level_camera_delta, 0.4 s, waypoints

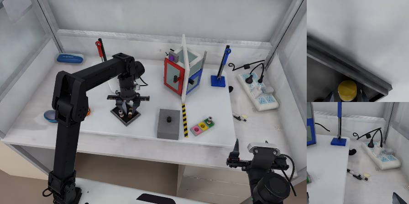R 316 608 300, 17 9 98, 98 -10 -16, 88. L -116 688 494, -1 98 -20, 100 0 -7, 28. Camera 710, -2 78 62, 100 2 0

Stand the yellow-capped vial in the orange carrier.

R500500500 L502501500500499499497
